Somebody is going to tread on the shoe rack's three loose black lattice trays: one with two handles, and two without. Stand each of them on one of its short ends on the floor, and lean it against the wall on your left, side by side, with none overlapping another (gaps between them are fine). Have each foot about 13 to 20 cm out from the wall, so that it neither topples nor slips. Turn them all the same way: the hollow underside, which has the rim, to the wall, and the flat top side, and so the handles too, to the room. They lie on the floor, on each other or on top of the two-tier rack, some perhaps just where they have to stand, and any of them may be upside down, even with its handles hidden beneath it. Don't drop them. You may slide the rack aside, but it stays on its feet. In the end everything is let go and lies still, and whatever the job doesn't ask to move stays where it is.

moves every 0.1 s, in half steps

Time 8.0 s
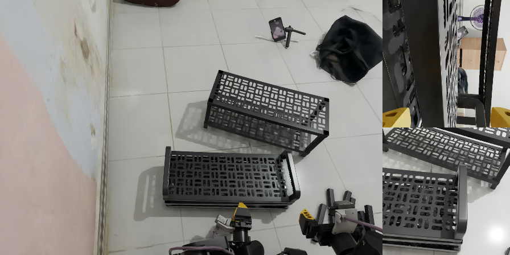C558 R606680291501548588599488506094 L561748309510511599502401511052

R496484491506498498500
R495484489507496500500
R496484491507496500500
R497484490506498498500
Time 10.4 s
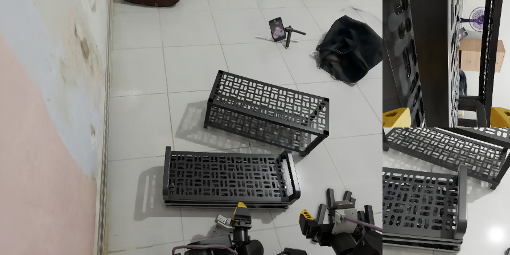C558 R605680291500548588599488507094 L561749310509510599501401510052

R496484491507498500500 L501510519
R496484491507498500500 L504506519
R497484490507500500500 L507502520498506501500
R497484490507500500500 L510500520498508501500
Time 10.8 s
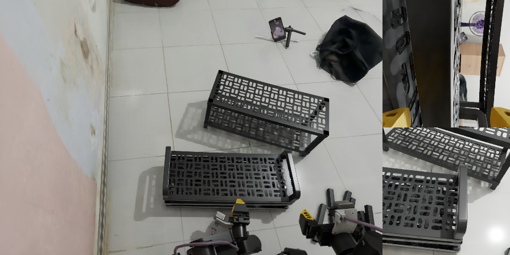C558 R605680291500548588599488507094 L560750314507510599501401510052

R496484491507498500500 L511502519498508501500
R496484491507498500500 L513502518498508501500
R496484491507498500500 L513500518498508501500
R497484490507500500500 L508498519498506501500
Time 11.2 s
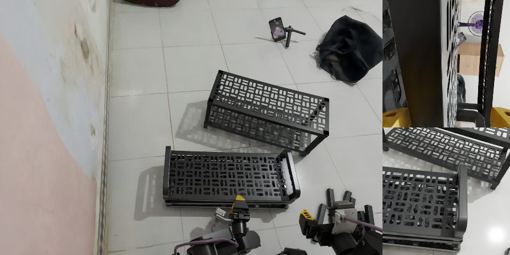C558 R605680291500548588599488507094 L560749317507510599500400510052

R497484490507500500500 L507498517500506503500
R496484491507498500500 L506496515498506501500
R496484491507498500500 L507498513497506502500
R496484491507498500500 L507500510498506501500
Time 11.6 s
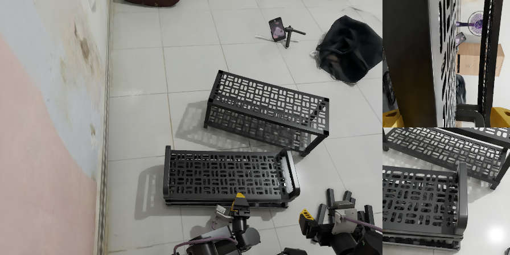C558 R605680291500548588599488507094 L561748319507510599501400510052

R497484490507500500500 L505498507498506501500
R497484490507500500500 L505500504498506501500
R496484491507498500500 L505500504497506500460
R496484491507498500500 L505500504497506500460
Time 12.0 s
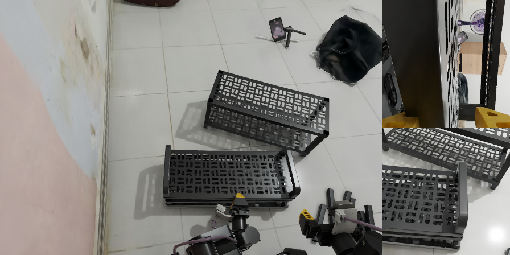C558 R605680291500548588599488507094 L561749320508511599503401511025

R496484491507498500500 L506498501499506498469
R497484490507500500500 L507494500499504496482
R497484490507500500500 L506494498500504497482
R496484491507498500500 L507494500499504496482
R496484491507498500500 L506494498500504497490
R497484490507498500500 L506494498499504496490
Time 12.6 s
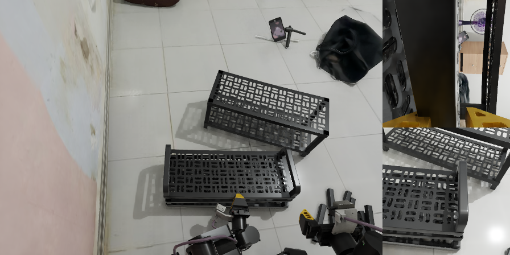C558 R605680291500548588599488507094 L561749320508511599503401511019

R497484490507500500500 L504482499502504496490
R499484491507500500500 L504470499507504495490
R499484491507500500500 L504444499510504497490
R499484491507500500500 L503424498514504500490
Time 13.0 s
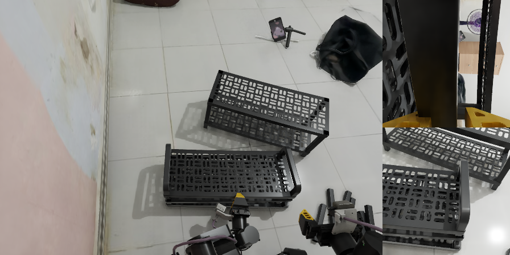C558 R605680291499548588599488507094 L561747320508509599501400509018

R500484490507502500500 L503402498517504500490
R500484490507502500500 L502388496519504499490
R497484490507500500500 L502378496518504497490
R497484490507500500500 L502374496517502496490
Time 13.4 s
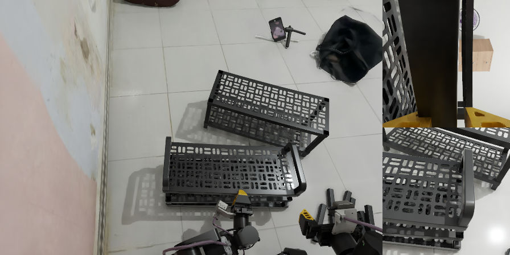C558 R605680291500548588599488507094 L561734320509502600504400502018

R497484490507500500500 L505404497514502495490
R497484490507500500500 L506432498510502493490
R496484491507498500500 L503458498507502493490
R496484491507498500500 L503462498506502491490
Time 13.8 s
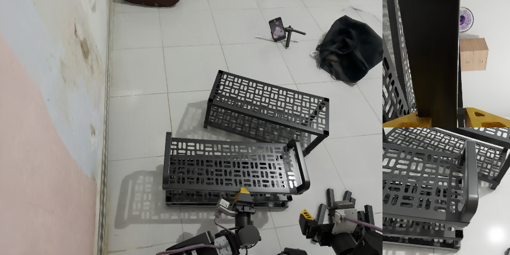C558 R605680291500548588599488507094 L561729320509500600506400499018

R496484491507498500500 L503462498506502491490
R497484490507500500500 L503462498506502488490
R497484490507500500500 L503462498506502488490
R496484491507500500500 L503462498506504488490
R496484491507498500500 L503462498505504489490
R496486491506498498500 L503462498505502489490
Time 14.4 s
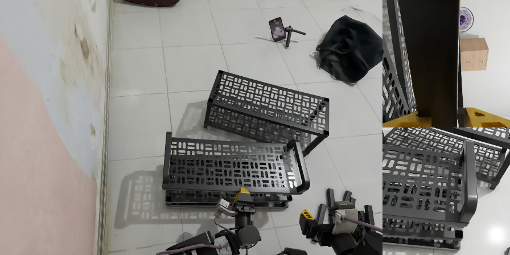C558 R605680291501548588599488506094 L561729320509500600507400500018

R496486491506498498500 L503462498506502488490
R497486492506498498500 L503458498508504487490
R496486491506498498500 L503460498508504487490
R497486492506498498500 L503464498505502489490
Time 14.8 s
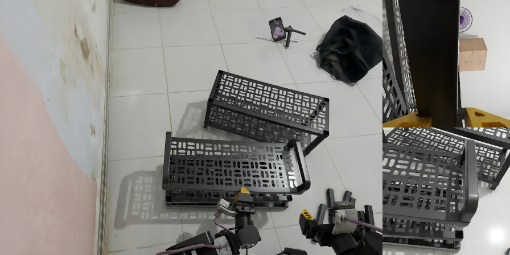C558 R605680291500548588599488506094 L561728320509499600506400499018

R496486491506498498500 L503466498506502491490
R496486491506498498500 L503466498505504489490
R496486491506498498500 L503464498505504489490
R497486492506498498500 L505464497505504489490
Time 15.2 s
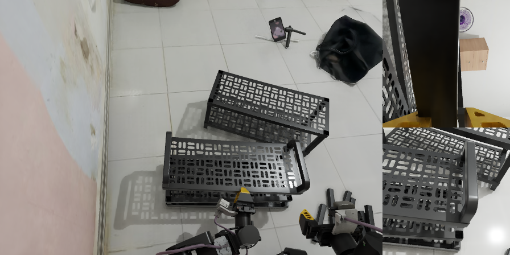C558 R605680291500548588599488506094 L561729320509500600507400499018

R497486492506498498500 L503462498506504488490
R497488492 L503462498505504487490
R499486491 L503462498505504487490
R499488491 L503462498505504487490
R499488491 L503460498507504485490
R499488491 L503460498507504485490
R499488491 L503462498505504487490
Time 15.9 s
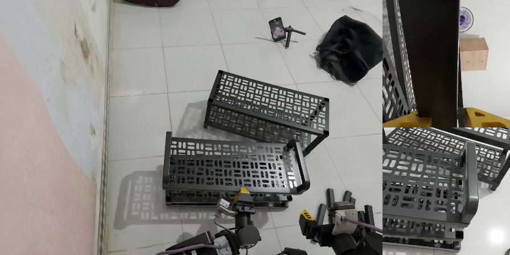C558 R605680290500548588599488507094 L561728320509500600507400499018

R500488493 L503464498506502488490
R500488493 L503462498506502488490
R500488493 L503462498506504488490
R500488493 L503466498505504489490
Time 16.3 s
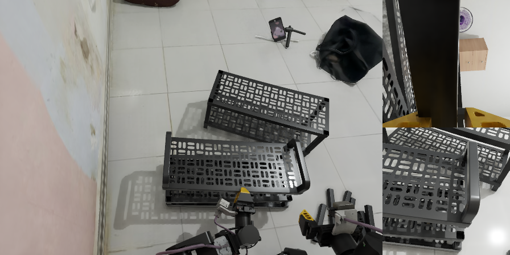C558 R605680290499548588599488508094 L561728320509500600506400499018

R500488493 L503466498505504489490
R500488493 L497450502507504490490
R500488493 L489436505510504490490
R500488493 L472406515514502492490
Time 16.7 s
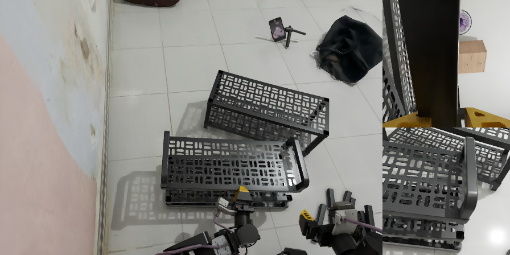C558 R605680290499548588599488507094 L560727321508499600506400499018

R500488493 L462388520517504496490
R499488491 L447370526522504499490
R500488493 L440358530527504503490
R500488493 L434356535529502509490
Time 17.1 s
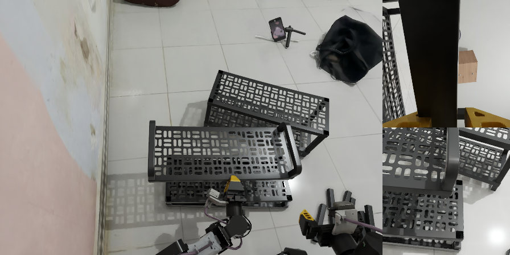C558 R605680290500548588599488507094 L549713327503493600508401493018

R500488493 L435356536528502515490
R500488493 L436358541527502520490
R500488493 L435356544528502522490
R500488493 L433360548526500526490
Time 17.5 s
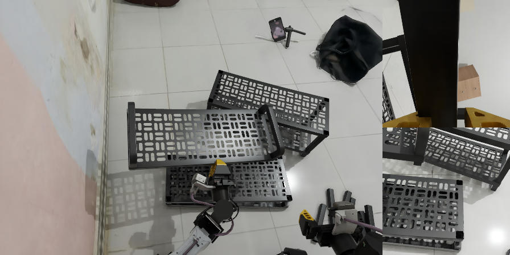C558 R605680290500548588599488507094 L531698338493487599524404489018

R500488493 L433364550525500529490
R500488493 L443376543521502527490
R500488493 L456384534522506524490
R500488493 L465392530521508522490
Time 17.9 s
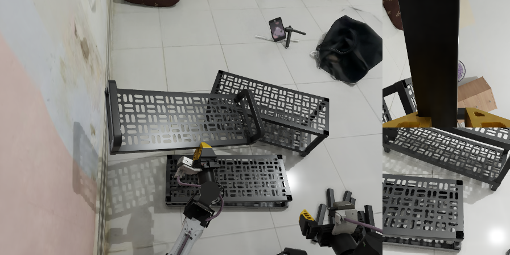C558 R605680290500548588599488507094 L517688349487484598539408491018

R500488493 L487408517519512516490
R500488493 L484414519516510516490
R500488493 L477414523516508518490
R500488493 L462406530517504520490
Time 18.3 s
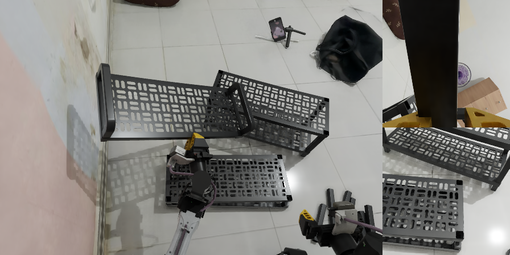C558 R605680290500548588599488507094 L509683355486484598548412493018

R500488493 L476410515518506514490
R500488493 L477408512517506517490
R500488493 L471404518517506520490
R500488493 L459400525516504523490
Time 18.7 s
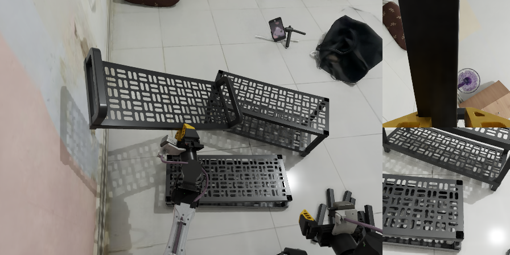C558 R605680290500548588599488507094 L502679360484484597554416495018

R500488493 L474410511518506519490
R500488493 L477412512517508520490
R500488493 L471412518515508524490
R500488493 L458410527513506528490
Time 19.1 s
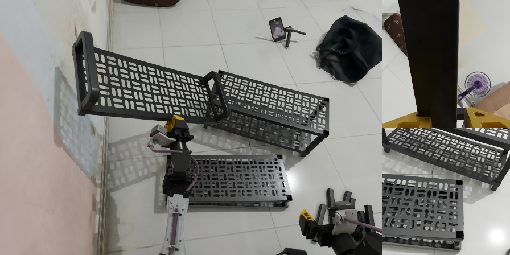C558 R605680290500548588599488507094 L491675368481484597563422499018

R500488493 L475416513513506522490
R500488493 L477424516513508525490
R500488493 L475428523511508526490
R500488493 L460430533508506531490
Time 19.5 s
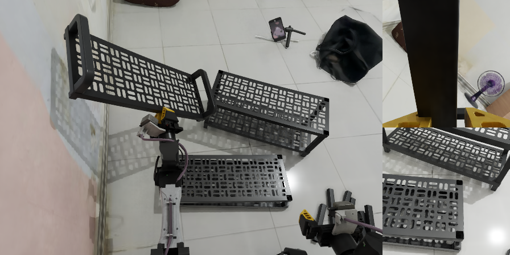C558 R605680290500548588599488507094 L482673375481486597571429504018

R500488493 L476436517510506525490
R500488493 L480442520509508526490
R500488493 L480444524507508527490
R500488493 L468446535505508531490
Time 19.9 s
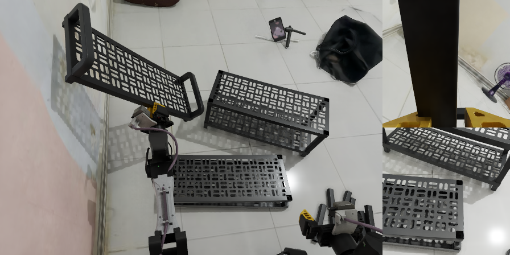C558 R605680290500548588599488507094 L473677382481492598578438510018

R500488493 L481444521507508524490
R500488493 L482450523507508524490
R500488493 L483452527507510527490
R500488493 L474454536507508530490
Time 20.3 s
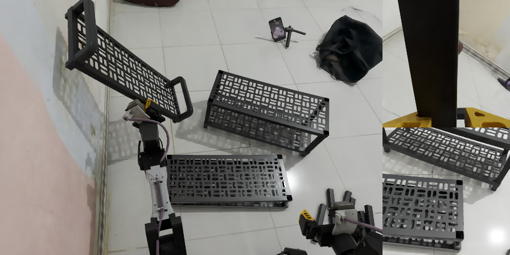C558 R605680290500548588599488507094 L466682389481497598583446514018

R500488493 L482450523507508524490
R500488493 L481456526507508524490
R500488493 L480454531507510524490
R500488493 L473456539507510527490
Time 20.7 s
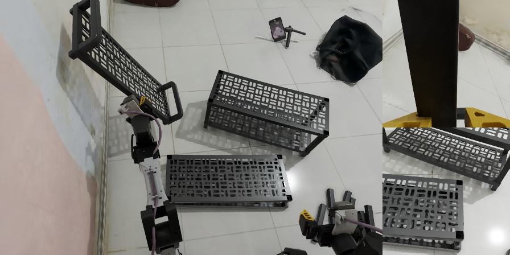C558 R605680290500548588599488507094 L460687395482503598587454517018

R500488493 L483452524509508523490
R500488493 L484456526509508526490
R500488493 L480456531509510526490
R500488493 L473458541508510529490
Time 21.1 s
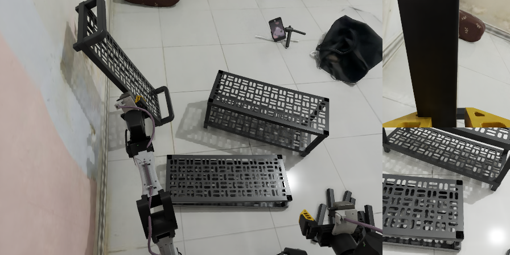C558 R605680290500548588599488507094 L452695403482508598591465520018

R500488493 L483452527510508525490
R500488493 L480458527509508526490
R500488493 L480460531509510526490
R500488493 L472460540508510529490
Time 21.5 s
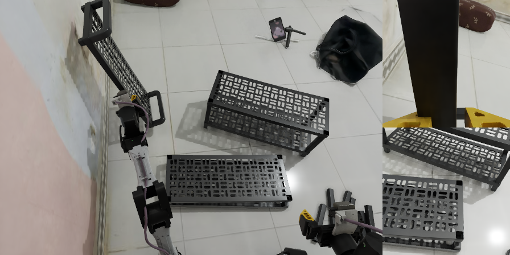C558 R605679290500547588599488507094 L445702409482513598595475521018

R498488494 L481454526510508525490
R500490493 L480458524510508525490
R498490494 L478458528509510526490
R498492494 L478454531514510517490
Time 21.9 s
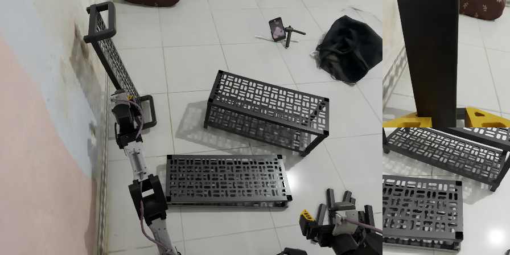C558 R605679290500547588599488507094 L439709413481517597596484521018

R498492494 L478458528517510507490
R498492494 L483456524520508500490
R498492494 L489456523519508496490
R499492496 L494460519518508494490
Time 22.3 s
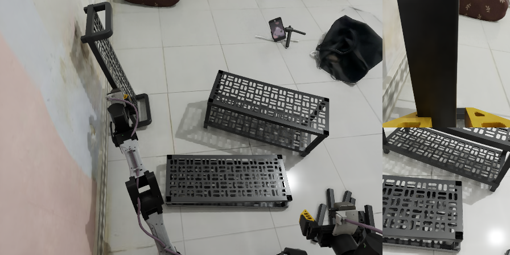C558 R605679290500547588599488507094 L433713418482515597597485520018

R499492496 L502456513517508496490
R499492496 L504460512514508495490
R499492496 L505462511514508495490
R499492496 L504464512514508495490
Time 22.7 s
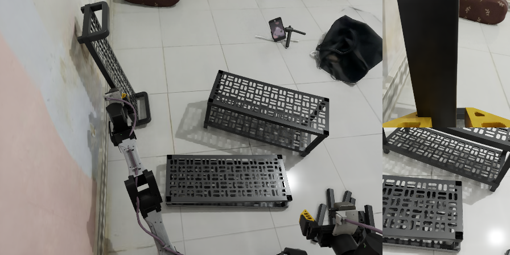C558 R605679290500547588599488507094 L431714420482513597597483520018

R499492496 L503468510513508493490
R499492496 L503470510513506493490
R499492496 L503472510511506495490
R499492496 L504472509511506495490
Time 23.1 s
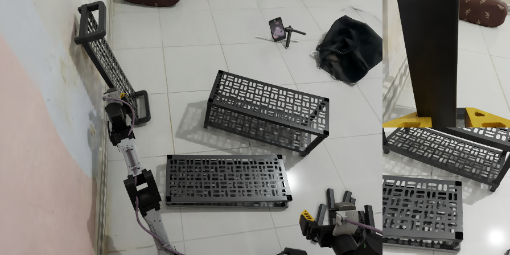C558 R605679290500547588599487507094 L429714421482512598596481520018

R499492496 L507472507509508496490
R499492496 L510470503509506496490
R499494496 L512468503508508497490
R500496497 L512468503508506497490
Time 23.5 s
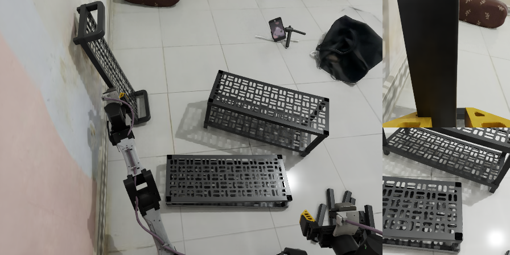C558 R605679290500546589599487506094 L429714422482512598596481520018

R499496498 L514468502508506497490
R500496497 L514470502508506497490
R499496498 L514470502508506497490
R500496497 L514468502508506497490
R500496497 L514470502508506497490
L514468502508506497490
R499496498 L514468502508506497490
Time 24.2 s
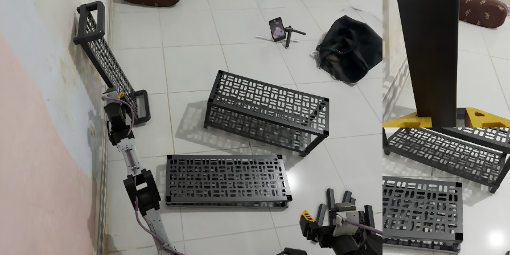C558 R605679290500546589599487507094 L429714422482512598596481520018

R499496498 L514470502508506497490
L514468502508506497490
R499496498 L514470502508506497490
R499496498 L514468502508506497490
L514470502508506497490
R499496498 L514468502508506497490
R499496498 L514470502508506497490
L514470502508506497490
L514470502508506497490
L514470502508506497490
L514470502508506497490
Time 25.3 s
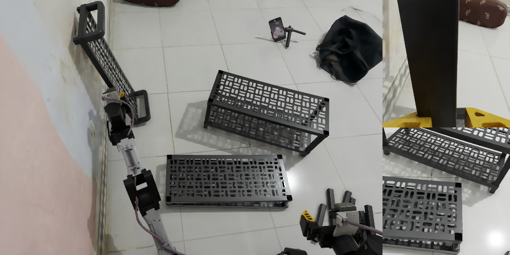C558 R605678290500546589599487507094 L429714422483512598596480520018

L514470502508506497490
L512470503509506499490
L511470502507506500490
L508472501507504503490
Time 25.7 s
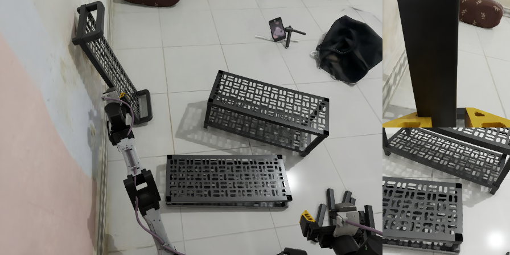C558 R605678290500546589599487507094 L430714422485512598596478517018

L506470501507502503490
L503470500508500504490
L503470500506500505490
L502470499506500505490
L500480510508502504490
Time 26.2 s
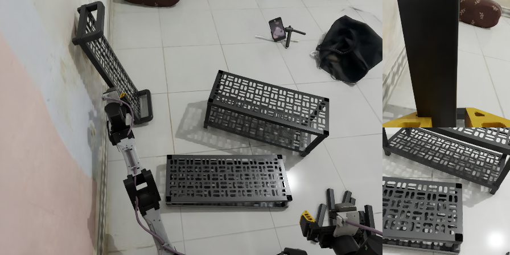C558 R605678290500546589599487507094 L430714422486512598596477517018

L496492522510504503490
L492498523510502503490
L491500519508500501490
L489502508506498501490
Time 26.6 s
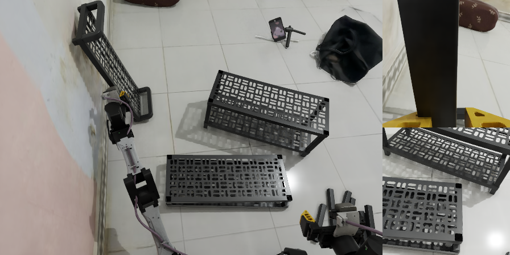C558 R605678290500546589599487507094 L429716426487509599596476515018

L487508502
L487512499502498499490
L486518498
L488526497498498497490
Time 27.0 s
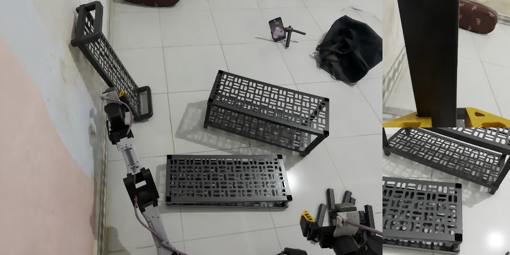C558 R605678290500546589599487507094 L428717426487507599596475514018

L489534498493498497490
L492562499487498495490
L493590500480498492490
L494610499474498491540
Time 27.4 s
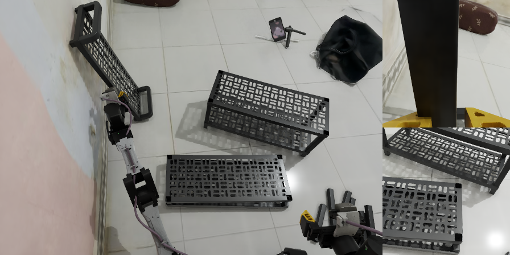C558 R605678290500546589599487507094 L428717426487507599596474515018

L499632498469498490540
L499628498470498492537
L499612498475498493511
L502596482479498495506
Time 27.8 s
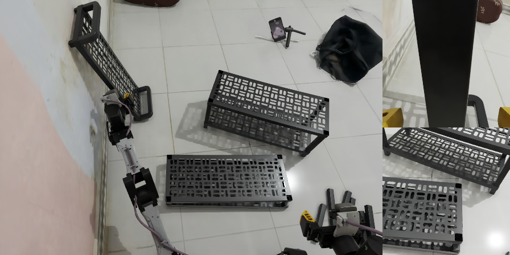C558 R605678290500546589599487507094 L428724426487514598595472516062

L506588467479498495500
L509566444483498497500
L510498429
L509438423506498508500
